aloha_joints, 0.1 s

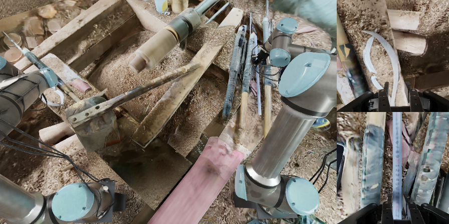R joints 73 -58 96 -133 -88 -10, 671 -446 45, 10 0 -100, 12 99 1, 26. L joints 109 -70 109 -144 -86 -16, 526 732 94, 20 15 -97, -59 80 0, 35. Camera -17 48 968, 42 1 -91, -2 -100 -2
[1.904, -1.214, 1.907, -2.513, -1.493, -0.285, 0.41, 1.268, -1.007, 1.671, -2.323, -1.544, -0.175, 0.29]

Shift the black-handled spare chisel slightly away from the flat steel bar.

[1.904, -1.214, 1.907, -2.513, -1.493, -0.285, 0.40, 1.267, -0.997, 1.675, -2.332, -1.543, -0.176, 0.30]
